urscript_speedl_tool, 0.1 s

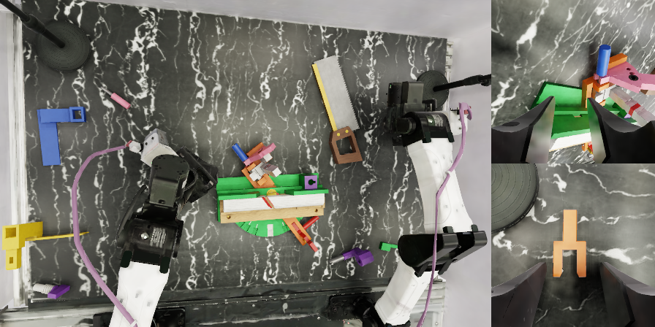R 590 704 58, 84 54 7, 8 0 -100, 57. L 25 639 -61, 34 83 44, 67 -54 51, 33. Camera 723, 18 98 -7, 98 -18 0

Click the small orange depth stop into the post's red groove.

speedl(in_tool([-0.001, 0.000, 0.014, 0.00, 0.00, 0.00]), a=5) # right
rq_move(95) # right
speedl(in_tool([0.000, 0.000, 0.000, 0.00, 0.00, 0.00]), a=5) # left
rq_move(161) # left
